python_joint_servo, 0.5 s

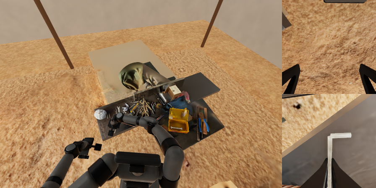R joints -53 -21 -80 -57 -36 -9 -74, 361 239 12, 0 0 -100, 14 99 0, 5. L joints -93 132 -110 -133 -20 -3 -64, 125 370 140, 1 0 -100, -100 0 -1, 89. Camera -117 -14 1102, 64 3 -77, 6 -100 1
right.servo_j([-0.933, -0.367, -1.400, -0.988, -0.620, -0.162, -1.289])
right.gripper.move(0.005)
left.servo_j([-1.629, 2.295, -1.925, -2.330, -0.351, -0.054, -1.122])
left.gripper.move(0.089)

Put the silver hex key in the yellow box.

right.servo_j([-0.940, -0.353, -1.401, -1.015, -0.613, -0.143, -1.299])
right.gripper.move(0.000)
